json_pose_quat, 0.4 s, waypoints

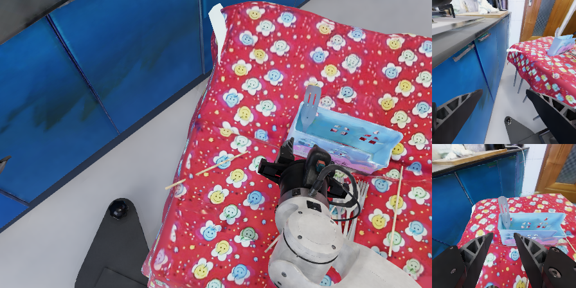R 442 -118 154, 80 14 -59, 8 -99 -12, 41. L 257 404 158, 77 -30 -56, -37 -93 -1, 82. Camera 158 -62 950, 29 11 -95, 34 -94 0
{"right": {"position": [0.442, -0.118, 0.154], "rotation": [0.071, -0.892, -0.011, -0.447], "gripper": 0.041}, "left": {"position": [0.257, 0.404, 0.158], "rotation": [0.085, 0.867, -0.171, 0.460], "gripper": 0.082}}

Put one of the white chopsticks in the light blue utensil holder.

{"right": {"position": [0.432, -0.064, 0.107], "rotation": [0.027, -0.935, 0.157, -0.316], "gripper": 0.042}}
